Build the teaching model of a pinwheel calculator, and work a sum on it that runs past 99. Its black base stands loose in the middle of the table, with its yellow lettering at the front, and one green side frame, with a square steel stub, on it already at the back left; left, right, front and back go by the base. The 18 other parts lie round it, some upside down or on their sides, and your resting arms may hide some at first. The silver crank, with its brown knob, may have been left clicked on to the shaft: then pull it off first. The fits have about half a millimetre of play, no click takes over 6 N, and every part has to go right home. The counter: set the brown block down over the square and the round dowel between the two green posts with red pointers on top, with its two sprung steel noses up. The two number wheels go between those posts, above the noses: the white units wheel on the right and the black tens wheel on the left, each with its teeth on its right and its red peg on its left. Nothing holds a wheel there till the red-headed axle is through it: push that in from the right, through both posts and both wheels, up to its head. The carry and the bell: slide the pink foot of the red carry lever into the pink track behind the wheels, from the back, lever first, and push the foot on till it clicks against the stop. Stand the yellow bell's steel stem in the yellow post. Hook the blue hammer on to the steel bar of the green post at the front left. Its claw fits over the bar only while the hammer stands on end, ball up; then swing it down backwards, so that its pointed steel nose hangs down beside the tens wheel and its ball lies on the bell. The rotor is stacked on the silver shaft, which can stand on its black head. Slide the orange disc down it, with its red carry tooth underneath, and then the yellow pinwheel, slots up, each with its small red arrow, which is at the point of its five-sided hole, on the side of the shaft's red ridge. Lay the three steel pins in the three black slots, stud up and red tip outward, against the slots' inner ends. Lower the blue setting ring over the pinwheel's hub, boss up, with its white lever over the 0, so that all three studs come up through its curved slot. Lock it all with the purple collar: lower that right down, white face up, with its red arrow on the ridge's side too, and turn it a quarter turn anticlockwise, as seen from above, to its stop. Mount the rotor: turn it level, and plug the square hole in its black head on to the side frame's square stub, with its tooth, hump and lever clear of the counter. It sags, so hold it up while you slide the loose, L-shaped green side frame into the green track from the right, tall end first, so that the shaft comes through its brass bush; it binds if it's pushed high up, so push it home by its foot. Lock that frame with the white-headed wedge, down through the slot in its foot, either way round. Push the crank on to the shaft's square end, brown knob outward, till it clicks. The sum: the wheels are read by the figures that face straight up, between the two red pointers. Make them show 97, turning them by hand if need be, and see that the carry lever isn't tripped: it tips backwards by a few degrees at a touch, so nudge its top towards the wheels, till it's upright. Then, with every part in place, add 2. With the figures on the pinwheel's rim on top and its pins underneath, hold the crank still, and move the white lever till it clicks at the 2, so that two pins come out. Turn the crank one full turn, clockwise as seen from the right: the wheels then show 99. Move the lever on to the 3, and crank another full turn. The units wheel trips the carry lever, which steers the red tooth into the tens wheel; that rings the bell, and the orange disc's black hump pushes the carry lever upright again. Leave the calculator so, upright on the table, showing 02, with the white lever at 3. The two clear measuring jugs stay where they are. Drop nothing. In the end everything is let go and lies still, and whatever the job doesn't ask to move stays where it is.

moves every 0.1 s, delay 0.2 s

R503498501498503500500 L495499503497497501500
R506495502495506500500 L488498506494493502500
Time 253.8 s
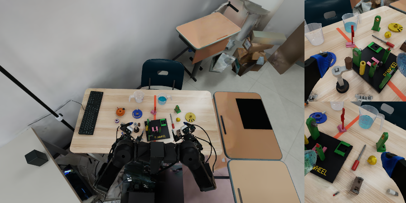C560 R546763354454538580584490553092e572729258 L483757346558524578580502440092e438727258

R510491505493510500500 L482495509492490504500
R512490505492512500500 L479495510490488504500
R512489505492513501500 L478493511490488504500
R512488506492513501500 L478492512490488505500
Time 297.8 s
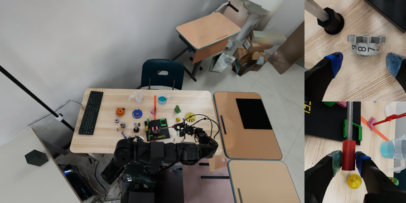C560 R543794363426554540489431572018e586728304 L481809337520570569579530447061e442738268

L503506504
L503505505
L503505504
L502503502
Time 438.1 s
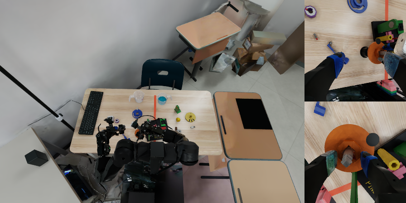C560 R477794349470595513547502588032e543741320 L453762351535574557592460496056e437735268

R497506499
R497505498
R497506498e495504493
R497507498e495504493
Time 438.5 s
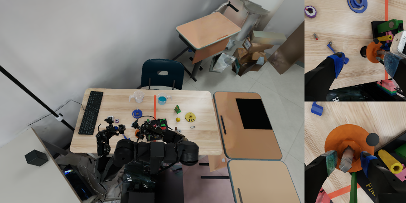C560 R477797349470595513548503588032e543742319 L453762351535574557592460496056e437735268

R497505498
R497504498
R497506498
R497506498
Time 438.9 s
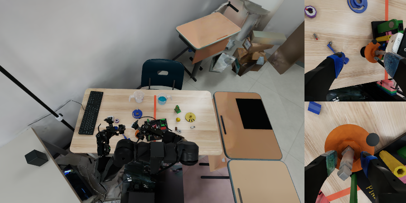C560 R477799349471595514547502588032e542742318 L453762351535574557592460496056e437735268

R497505498
R496506498
R496505498
R497504498
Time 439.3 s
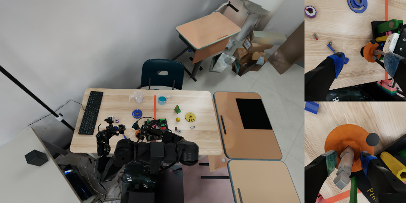C560 R477802349470595513548502588032e542743317 L453762351535574557592460496056e437735268

R497502498
R496502498
R496503498
R497502498
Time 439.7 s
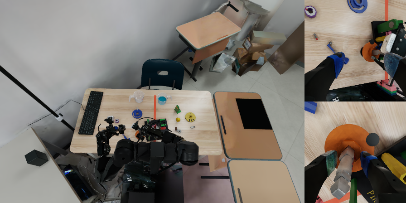C560 R477803349470595514548502588032e541743317 L453762351535574557592460496056e437735268

R500500500500500500490
hold
hold
hold
hold
R499499499
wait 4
R500500500500500500514
R499500500500500500512
R500500500500500500509
